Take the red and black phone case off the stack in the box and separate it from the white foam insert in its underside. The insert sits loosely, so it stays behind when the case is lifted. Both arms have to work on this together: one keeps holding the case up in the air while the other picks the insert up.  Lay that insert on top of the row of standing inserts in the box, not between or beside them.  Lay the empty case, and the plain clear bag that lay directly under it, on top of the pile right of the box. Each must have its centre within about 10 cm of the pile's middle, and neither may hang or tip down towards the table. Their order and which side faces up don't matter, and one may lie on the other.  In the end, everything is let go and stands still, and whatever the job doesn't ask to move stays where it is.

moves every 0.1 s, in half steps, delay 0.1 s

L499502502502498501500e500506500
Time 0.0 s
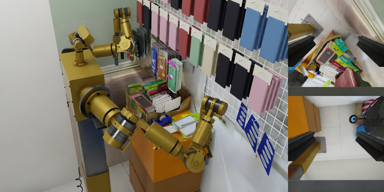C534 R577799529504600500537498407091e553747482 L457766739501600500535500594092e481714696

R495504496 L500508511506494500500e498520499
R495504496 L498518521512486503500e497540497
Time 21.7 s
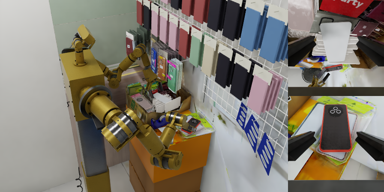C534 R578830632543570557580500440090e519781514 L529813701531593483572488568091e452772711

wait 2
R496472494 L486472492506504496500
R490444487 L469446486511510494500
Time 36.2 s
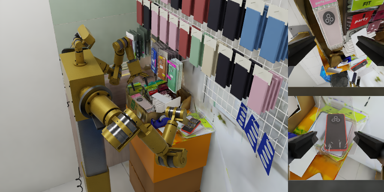C534 R576820629542570557580500440082e526778512 L498799701526596493593477529090e453768723

R496532499
R498532499
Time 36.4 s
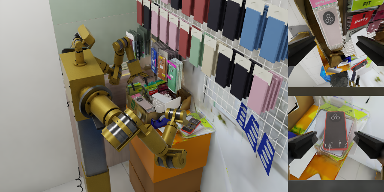C534 R576823629543570557580500440082e525778511 L498799701526596493593477529090e453768723

R499530497
R499526497
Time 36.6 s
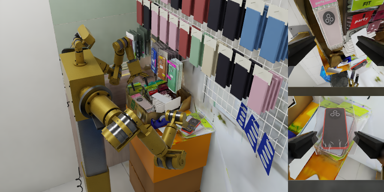C534 R577825629543570557580500440082e524779511 L498799701526596493593477529090e453768723

R498518499
R498512499
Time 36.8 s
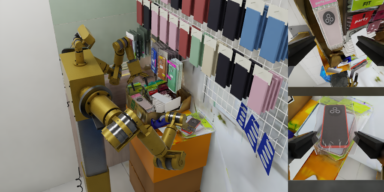C534 R577828629543570557580500440083e523780510 L498799701526596493593477529090e453768723

R498506499500500500514
R498502499500500500510
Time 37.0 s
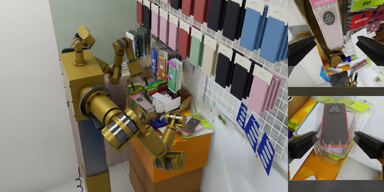C534 R577829629543570557580500440083e523780510 L498799701526596493593477529090e453768723

R500502500500500500507
hold
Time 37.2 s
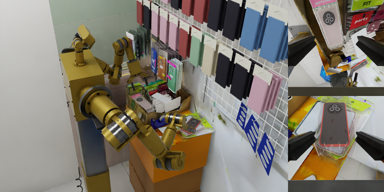C534 R577829629543570557580500440089e523780510 L498799701526596493593477529090e453768723

hold
hold
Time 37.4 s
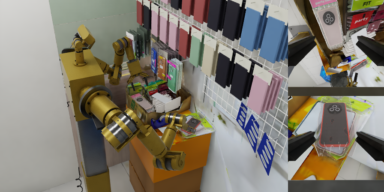C534 R577829629543570557580500440090e523780510 L498799701526596493593477529090e453768723

hold
R495464491
R488430482
R483418478
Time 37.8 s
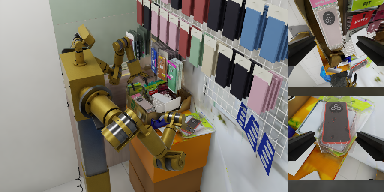C534 R575828628542571556580500440090e523780510 L498799701526596493593477529090e453768723

R480418475
R478420474
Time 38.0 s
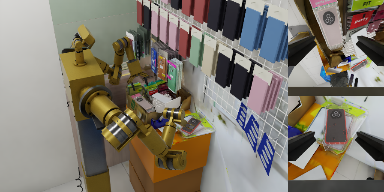C534 R573820625542571556580500440090e525778509 L498799701526596493593477529090e453768723

R476420473
R488452487e527478498
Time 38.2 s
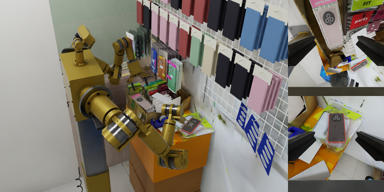C534 R569810621542571556580500440090e528776509 L498799701526596493593477529090e453768723

R502484501e517486496
R505498498
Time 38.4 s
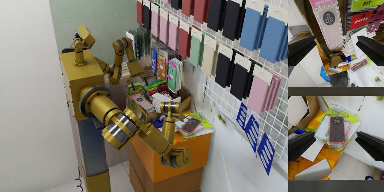C534 R568805620542571557580500440090e530774509 L498799701526596493593477529090e453768723

hold
hold
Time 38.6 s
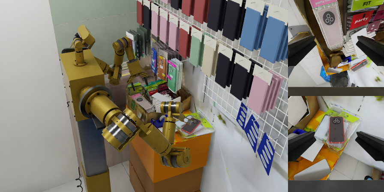C534 R568805620542571557580500440090e531774509 L498799701526596493593477529090e453768723

hold
hold
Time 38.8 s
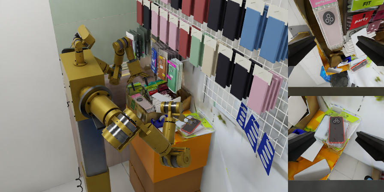C534 R568805620542571557580500440090e531774509 L498799701526596493593477529090e453768723

hold
hold
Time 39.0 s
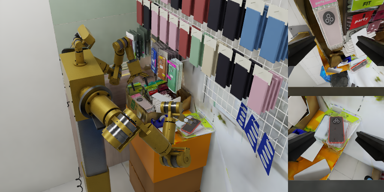C534 R568805620542571557580500440090e531774509 L498799701526596493593477529090e453768723

hold
hold
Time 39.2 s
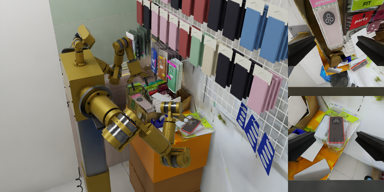C534 R568805620542571557580500440090e531774509 L498799701526596493593477529090e453768723

hold
hold
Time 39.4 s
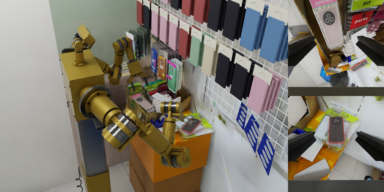C534 R568805620542571557580500440090e531774509 L498799701526596493593477529090e453768723

hold
hold
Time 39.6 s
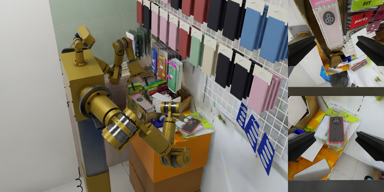C534 R568805620542571557580500440090e531774509 L498799701526596493593477529090e453768723

done
